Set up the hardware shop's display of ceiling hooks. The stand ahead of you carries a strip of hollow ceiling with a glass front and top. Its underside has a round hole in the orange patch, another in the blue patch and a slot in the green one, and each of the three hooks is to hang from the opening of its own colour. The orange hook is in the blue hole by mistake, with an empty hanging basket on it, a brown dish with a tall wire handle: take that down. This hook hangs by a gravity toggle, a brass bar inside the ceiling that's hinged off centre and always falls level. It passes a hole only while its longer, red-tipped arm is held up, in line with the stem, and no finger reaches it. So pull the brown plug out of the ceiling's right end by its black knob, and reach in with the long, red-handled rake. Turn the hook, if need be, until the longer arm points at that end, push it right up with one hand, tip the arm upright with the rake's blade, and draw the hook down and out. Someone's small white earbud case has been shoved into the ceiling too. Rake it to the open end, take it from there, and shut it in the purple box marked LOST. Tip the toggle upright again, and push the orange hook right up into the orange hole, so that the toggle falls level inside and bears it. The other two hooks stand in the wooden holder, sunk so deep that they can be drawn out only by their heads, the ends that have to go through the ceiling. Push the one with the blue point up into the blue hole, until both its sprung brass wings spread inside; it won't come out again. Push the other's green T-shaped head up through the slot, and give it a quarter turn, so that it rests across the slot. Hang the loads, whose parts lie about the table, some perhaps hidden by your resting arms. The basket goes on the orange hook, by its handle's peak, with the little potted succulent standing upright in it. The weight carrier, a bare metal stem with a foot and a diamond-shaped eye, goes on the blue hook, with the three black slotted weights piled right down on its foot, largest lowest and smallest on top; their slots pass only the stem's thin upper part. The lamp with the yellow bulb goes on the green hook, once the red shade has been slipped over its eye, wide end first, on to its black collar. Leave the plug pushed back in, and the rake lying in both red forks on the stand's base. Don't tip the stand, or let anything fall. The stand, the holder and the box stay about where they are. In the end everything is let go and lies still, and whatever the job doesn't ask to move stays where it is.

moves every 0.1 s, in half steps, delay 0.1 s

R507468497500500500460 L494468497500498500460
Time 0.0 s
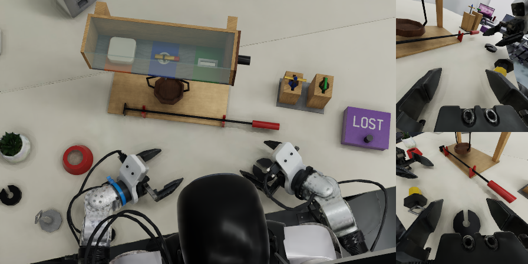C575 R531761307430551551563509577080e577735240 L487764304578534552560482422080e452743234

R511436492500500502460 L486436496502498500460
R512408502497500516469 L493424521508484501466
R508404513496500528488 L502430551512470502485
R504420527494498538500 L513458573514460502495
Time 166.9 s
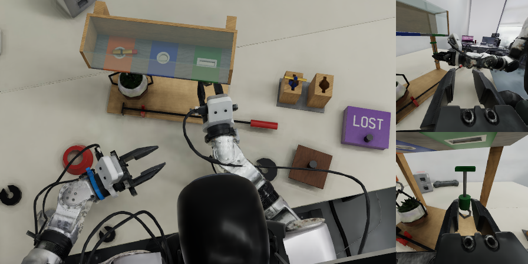C575 R506741347479502598598499521020e546748268 L483733302589500545545501411029e433718241

hold
hold
R496498497
R496498497
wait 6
R500490498
R503480494502502500490
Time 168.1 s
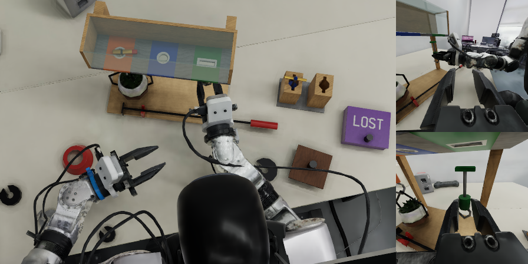C575 R505740346479502598598499522020e546748268 L483733302589500545545501411029e433718241

R503474494
R501476496
R500482500
R500482500
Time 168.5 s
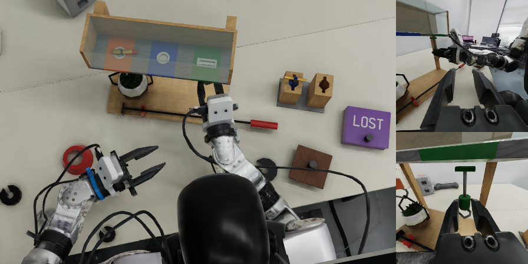C575 R506737345479501598598499521020e546748268 L483733302589500545545501411029e433718241

R500482500
R500480500
R500476502
R498472502
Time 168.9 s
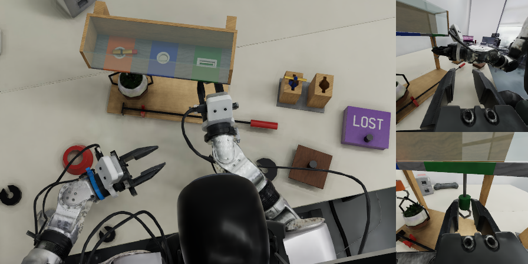C575 R506734345480502598598497520020e545748269 L483733302589500545545501411029e433718241

R498484500
R500496500
hold
hold
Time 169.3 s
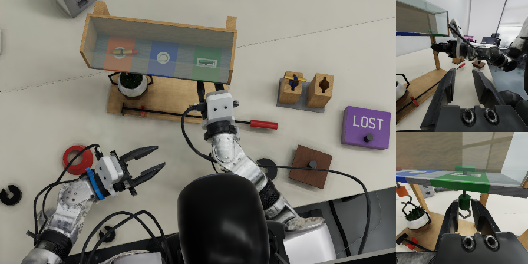C575 R505732345479501598598498521020e545748270 L483733302589500545545501411029e433718241

hold
R498498500500488502490
R498498500500476502490
R496500499500468502490
R498504500498466502490
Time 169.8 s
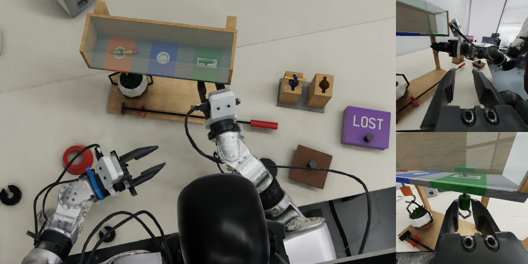C575 R505731345471500596596498529020e548748271 L483733302589500545545501411029e433718241

R498504500498464502490
R498502498498464502490
R500502498498464502490
R500502498497464504490
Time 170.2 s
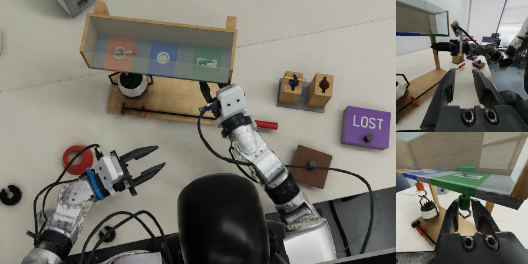C575 R505731345452501588588498548020e554746272 L483733302589500545545501411029e433718241

R500502500497464504490
R498502500497464504490
R500502500498464502490
R500502500498464502490
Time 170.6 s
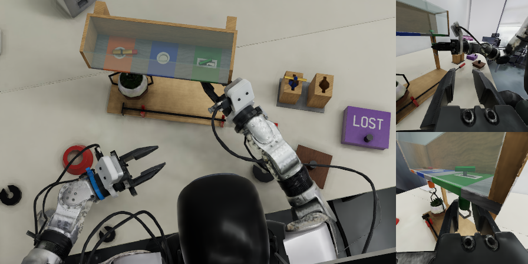C575 R504731345434501575575499566020e559744275 L483733302589500545545501411029e433718241

R502502500498464502490
R502502498498464502490
R504500499497464504490
R504500499497464504490
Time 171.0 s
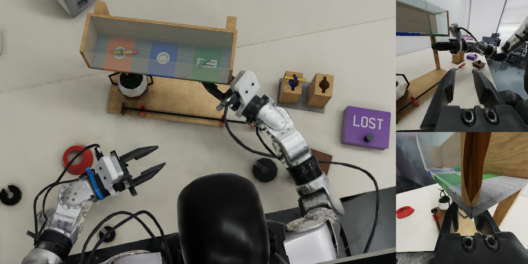C575 R504732345420501559559499580020e562741278 L483733302589500545545501411029e433718241

R506500499497464504490
R506500499498464502490
R506500499498464502490
R508500499498464502490
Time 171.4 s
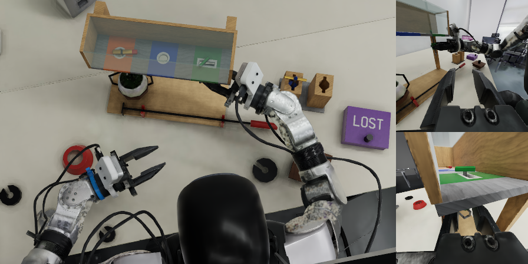C575 R503732345409501541541499591020e563737284 L483733302589500545545501411029e433718241

R508500499497464504490
R508500499497466504490
R508498499497466504490
R510498500498466502490
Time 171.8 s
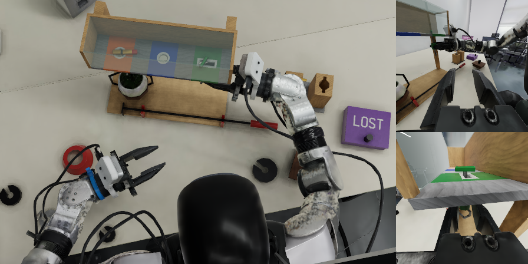C575 R503732344402501520520500598020e560733290 L483733302589500545545501411029e433718241

R510502502500472502490
R510506502500480502490
R510508502500490502490
R512506504
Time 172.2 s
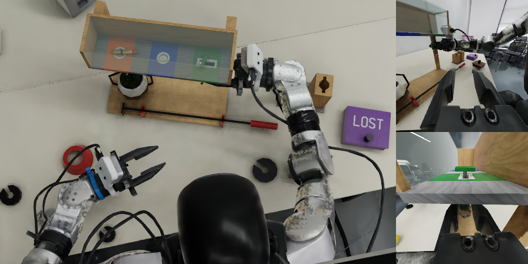C575 R503732344400500503503500600020e556728296 L483733302589500545545501411029e433718241

R510500504
R508496503
R508496503
R508496503
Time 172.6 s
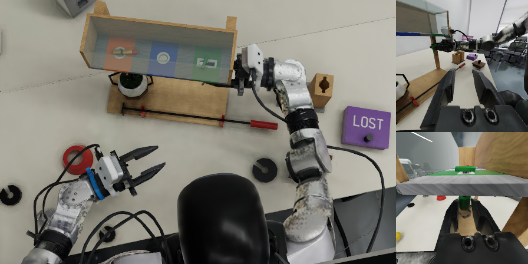C575 R503733344400500502502500600020e555727297 L483733302589500545545501411029e433718241

R508496503
R508496503
R508496503
R508496503
R508496503
R508496503
R508496503
R506496503
R503496505
R503498505
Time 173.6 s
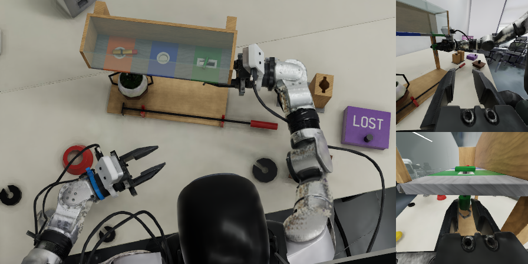C575 R504732344400500502502500600020e555727297 L483733302589500545545501411029e433718241

R503498505
R501496504
R501496504
R501496504
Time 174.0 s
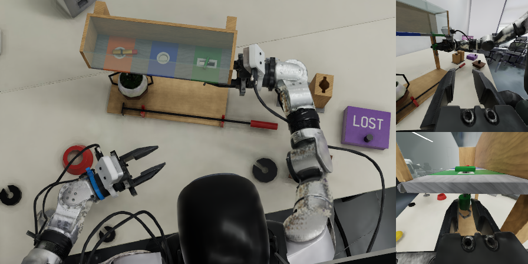C575 R504733344400500501501500600020e555727297 L483733302589500545545501411029e433718241

R501496504500502500516
R501498504500502500516
R501498504500502500514
R501498504
R501498504
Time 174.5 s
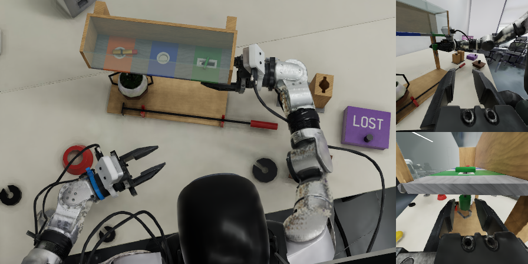C575 R504732344400500501501501600034e555727297 L483733302589500545545501411029e433718241

R501498504
R501498504
R501498504
R501498504
R532498503
R559498501
R577500500498514500500
R573502500496526501500
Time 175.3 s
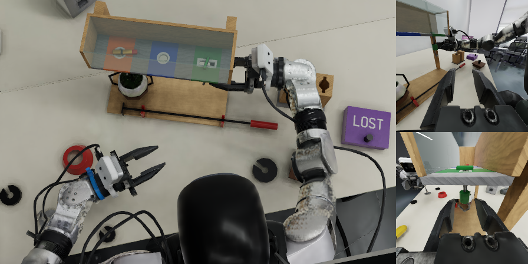C575 R510733344400502502502501600035e558727295 L483733302589500545545501411029e433718241

R555500499494536499500
R535492499496540499500
R528492500496544497500
R528492502496546497500
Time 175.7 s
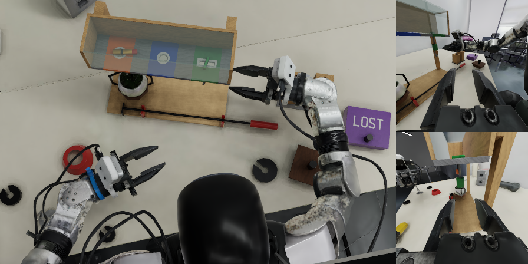C575 R520737342403506522523505597035e569732285 L483733302589500545545501411029e433718241

R532492503496546497500
R534494503496546497500
R536496504494548497500
R538498502494548497500
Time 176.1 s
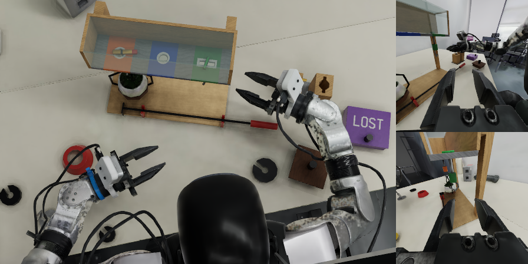C575 R525738341412511547548508588035e575735274 L483733302589500545545501411029e433718241

R540500502495548495500
R540500502495548495500
R540502502495548495500
R540504500493548495500
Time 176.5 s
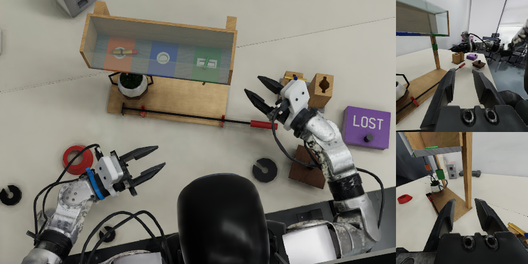C575 R530740341429516568570509571035e577737266 L483733302589500545545501411029e433718241

R543506499493548493500
R543508497493548493500
R545512497491548492500
R545514497491548492500
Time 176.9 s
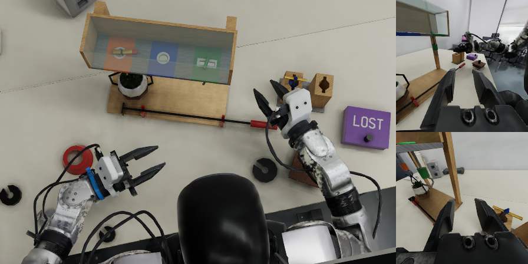C575 R536741340450522584587508549035e576738260 L483733302589500545545501411029e433718241

R545514495491548492500
R544516493491548492500
R544518491489548492500
R542520491489546490500
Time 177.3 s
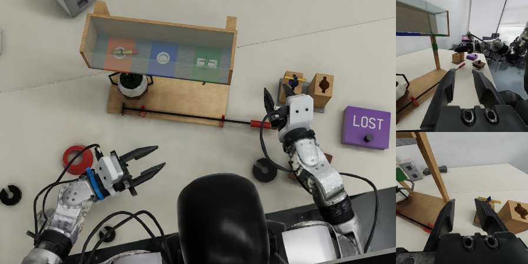C575 R542742339476527593597507523035e573741258 L483733302589500545545501411029e433718241

R532516493491532492500
R527512494493526493500
R527512494495524493500
R526512492495526493500
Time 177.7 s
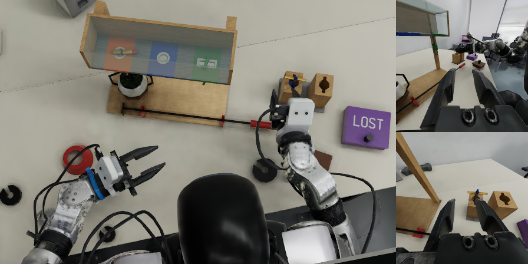C575 R547744339495532595600505504035e570743258 L483733302589500545545501411029e433718241

R521510493495522493500
R521510495495522495500
R521510493495522495500
R521512493495522495500e493504503
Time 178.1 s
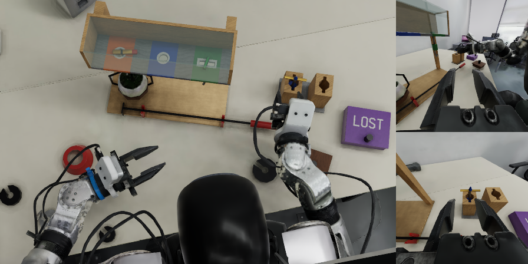C575 R550745338507534594600503491035e567745258 L483733302589500545545501411029e433718241

R515510494497514495500e500500502
R509506497497508495500
R507508497
R505508497
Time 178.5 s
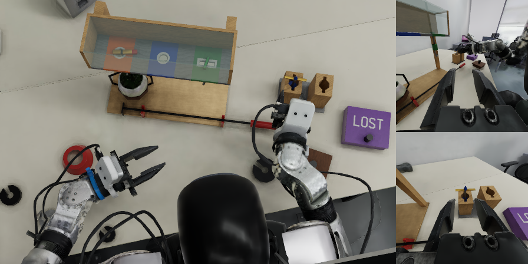C575 R551745338515534593599501484035e566745259 L483733302589500545545501411029e433718241

R505510497
R505510497
R503510496
R505510497
R505508497
R505508497
R505510497
R505508497
R505508497
R505508497
R505508497
R505508497
R505508497
R505508497
R502508498
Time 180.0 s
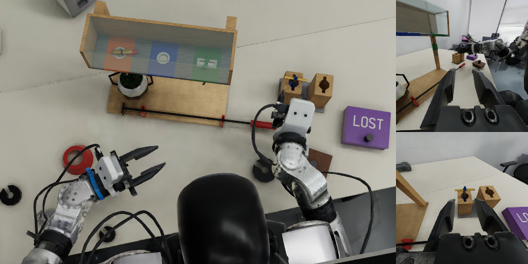C575 R552745338515534593599500484035e566745259 L483733302589500545545501411029e433718241

R502506498
R500504498
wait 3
R504510515500496500494
R506514527500492500494
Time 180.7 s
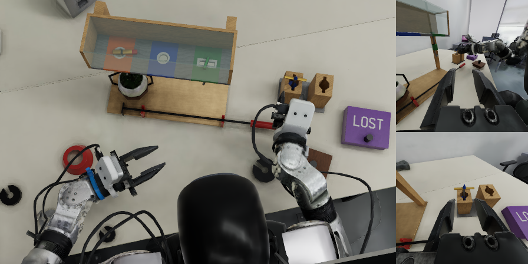C575 R552746337516535592599500484034e567745259 L483733302589500545545501411029e433718241

R509516534500492500500
R510506526
R511504522502498500500
R509502522
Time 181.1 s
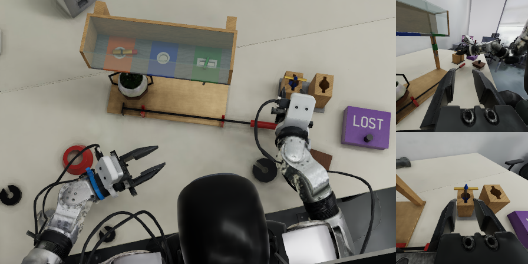C575 R552749341511537592599500488029e568744261 L483733302589500545545501411029e433718241

R509500522504498499500
R509500520504496499500
R509500520
R507500521502498500500
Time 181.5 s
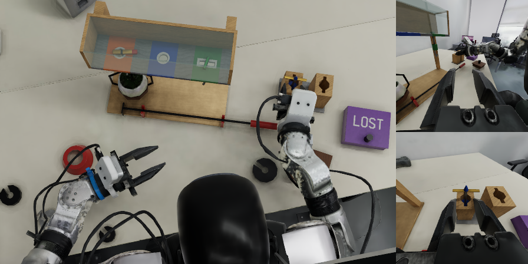C575 R553751344509537593600500491029e568744262 L483733302589500545545501411029e433718241

R507498519502498500500
R508500511
R507498505
R506500503
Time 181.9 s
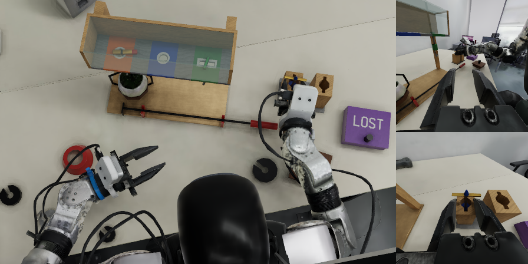C575 R553751347507536593600501492029e568744264 L483733302589500545545501411029e433718241

R506500503
R506498503
R506500503
R506500503
R506500503
R506500501
R506498501
R506500501
R506500501
R504500503
R504500501500502498470
R504500501500502498470
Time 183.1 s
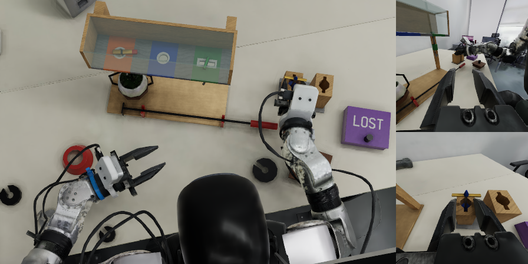C575 R553751347507536593600501492023e568744264 L483733302589500545545501411029e433718241

R504500501500500498483
R504500501
R504500503
R504500501
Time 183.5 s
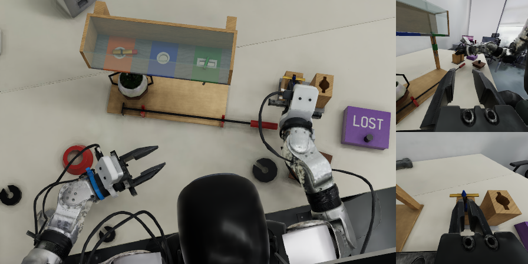C575 R553751347507535593600501492004e568744264 L483733302589500545545501411029e433718241

R504500501
R504500501
R504500501
R504500501
R504500501
R504500501
R504500501
R504500501
hold
R502480500
R502462500
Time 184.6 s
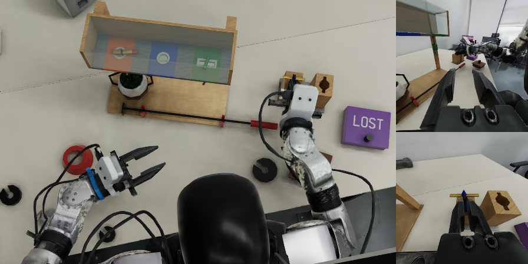C575 R554751347507536593600500493004e569743264 L483733302589500545545501411029e433718241

R498444500
R492434501
R492436501
R492438501
